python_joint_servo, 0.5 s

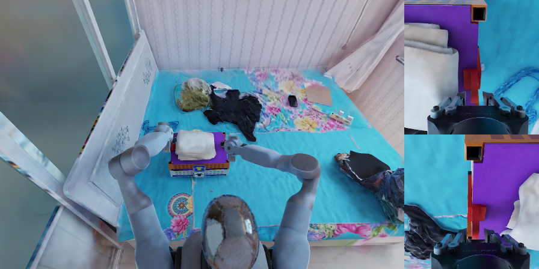R joints 45 62 -86 83 -41 12 -47, 729 -107 218, 71 1 -71, 0 100 2, 31. L joints -65 -70 129 -69 19 -30 13, 730 257 220, 50 -1 -87, -1 100 -1, 31. Camera -120 66 1236, 67 -1 -74, -2 -100 0
right.servo_j([0.777, 1.089, -1.500, 1.442, -0.723, 0.207, -0.816])
right.gripper.move(0.031)
left.servo_j([-1.135, -1.221, 2.248, -1.197, 0.333, -0.521, 0.229])
left.gripper.move(0.031)

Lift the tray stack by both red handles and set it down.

right.servo_j([0.767, 1.097, -1.504, 1.432, -0.727, 0.202, -0.816])
right.gripper.move(0.000)
left.servo_j([-1.122, -1.225, 2.249, -1.193, 0.341, -0.515, 0.224])
left.gripper.move(0.000)
